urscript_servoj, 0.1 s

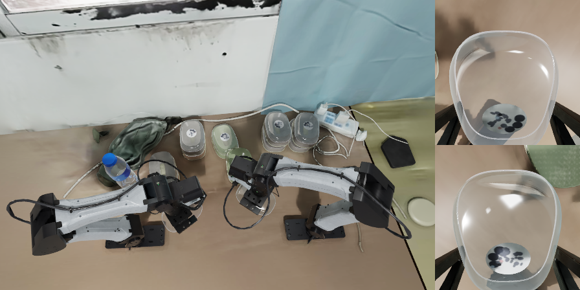R joints 62 82 54 -64 0 8, 102 -115 89, -2 -2 -100, 80 -59 0, 92. L joints -71 63 46 -68 0 -15, 57 146 109, 3 -9 -100, -83 -56 2, 93. Camera -151 24 973, 46 -1 -89, -4 -100 -1
servoj([1.0801, 1.4278, 0.9426, -1.1140, -0.0078, 0.1479]) # right
rq_move(15) # right
servoj([-1.2471, 1.1023, 0.8022, -1.1830, -0.0031, -0.2633]) # left
rq_move(12) # left

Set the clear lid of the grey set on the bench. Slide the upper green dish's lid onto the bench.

servoj([1.3873, 1.2679, 0.7724, -1.0871, -0.0066, -0.0053]) # right
rq_move(30) # right
servoj([-1.5640, 1.1433, 0.7285, -1.1244, -0.0202, -0.1862]) # left
rq_move(26) # left
